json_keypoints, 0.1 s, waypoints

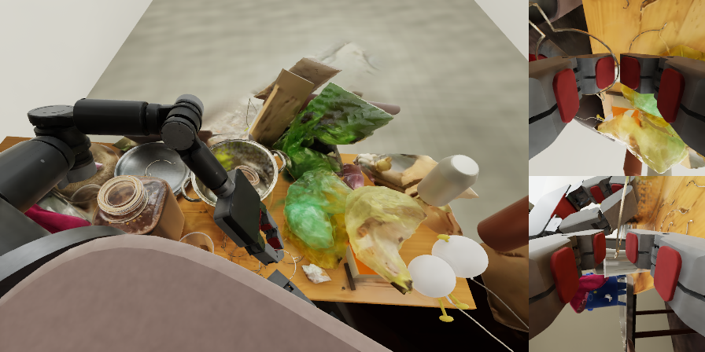R 197 78 144, 32 95 -7, -2 -7 -100, 32. L 269 99 110, 1 -52 -85, 88 41 -25, 7. Base. Head 29 56. Camera 71 39 793, 49 26 -83, 48 -88 1
{"right": {"points": [158.5, -35.8, 152.8, 197.1, 79.4, 170.2, 196.0, 75.9, 118.5]}, "left": {"points": [268.2, 161.5, 212.3, 280.7, 104.5, 106.5, 256.9, 93.3, 113.2]}, "base": [0.0, 0.0, 0.000], "head": [0.500, 0.979]}

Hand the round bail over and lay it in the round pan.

{"right": {"points": [158.1, -35.7, 153.0, 196.6, 79.6, 171.9, 195.6, 76.0, 117.6]}, "left": {"points": [268.1, 161.9, 211.9, 280.8, 104.6, 106.5, 257.5, 93.7, 112.9]}, "base": [-0.1, 0.1, 0.000], "head": [0.497, 0.979]}
